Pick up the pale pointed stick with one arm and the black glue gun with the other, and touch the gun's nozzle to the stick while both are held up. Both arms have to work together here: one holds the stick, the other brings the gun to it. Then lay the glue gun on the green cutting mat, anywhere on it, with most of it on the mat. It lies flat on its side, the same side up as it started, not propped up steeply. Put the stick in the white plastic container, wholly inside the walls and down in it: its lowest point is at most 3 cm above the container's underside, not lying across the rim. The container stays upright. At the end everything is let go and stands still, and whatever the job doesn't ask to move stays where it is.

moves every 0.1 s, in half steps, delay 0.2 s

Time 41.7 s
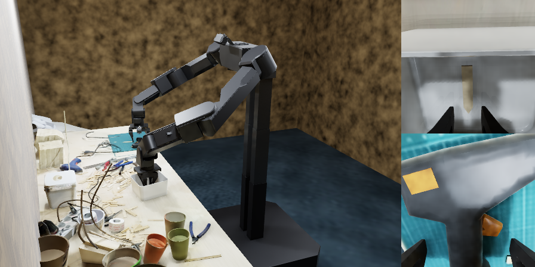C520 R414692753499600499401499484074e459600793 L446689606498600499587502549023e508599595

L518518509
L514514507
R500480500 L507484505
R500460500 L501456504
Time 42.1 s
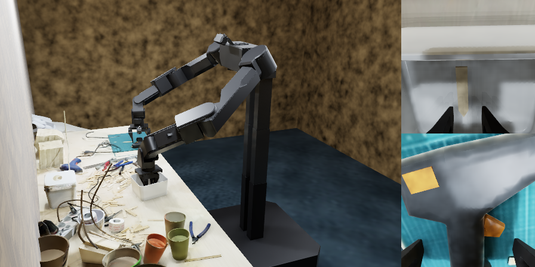C520 R415692754500600499401500484077e459600793 L447691606499600499587501550024e509600595

R502432494 L494422504
R496412505 L489400500
R500402513497500508500 L489384502504502508500
R513406511496500505500 L491380507503502510500e538470458
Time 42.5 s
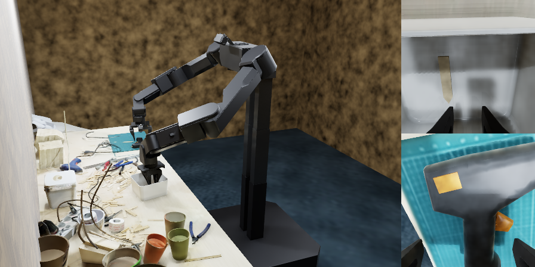C520 R417687753503600501401503484077e460598796 L451685607504600498587498550024e512599592

R525424507 L507406511501502509500e541478461
R516436508496498505500 L518432521506502508500
R506458500496498505500 L514462514502504505500
R497476501 L502480507
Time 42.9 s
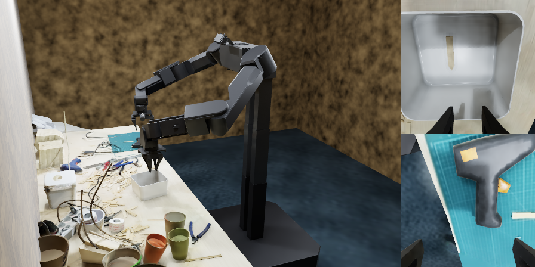C520 R421671755502600501401502484077e463591805 L454666608501600499587499550024e519594584

R496486501 L495490502
R496486501 L496490501
R496486501 L496490501
R495488502 L496490501
